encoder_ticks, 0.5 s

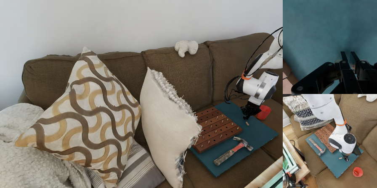R joints -18 67 -11 -104 46 165 137, 445 -309 69, 0 1 -100, -43 -90 -1, 13. Camera 1 733 880, 70 -37 -60, -43 -90 5
1841,2806,1919,870,2576,3922,3604,13

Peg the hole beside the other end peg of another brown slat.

1844,2823,1920,880,2594,3934,3588,13
